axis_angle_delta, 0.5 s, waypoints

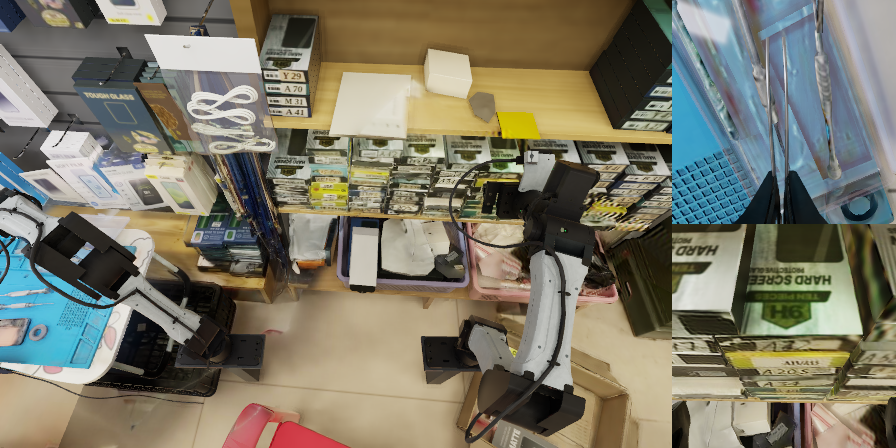R 276 -350 256, 82 -3 -57, -2 -100 1, 98. L 204 680 80, 13 18 -98, 90 -44 4, 6. Camera -187 3 874, 52 2 -86, 1 -100 -1

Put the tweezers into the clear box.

right position: 0.0 0.0 0.0
left position: 2.0 1.1 -2.6; rotation: 0.08 0.12 0.99 14.8; gripper: 0.0
